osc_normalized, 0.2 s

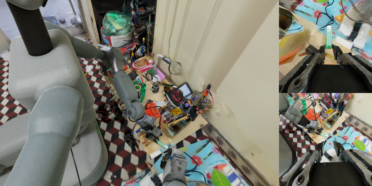R 305 -406 256, 42 44 -80, 72 -69 0, 32. L 351 -267 40, 28 -48 -83, -85 -52 1, 22. Camera 92 -487 955, 30 54 -79, 88 -47 1

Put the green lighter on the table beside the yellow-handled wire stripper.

[0.000, 0.000, 0.000, 0.000, 0.000, 0.000, 0.33, 0.000, -0.009, -0.057, 0.000, 0.000, 0.000, 1.00]
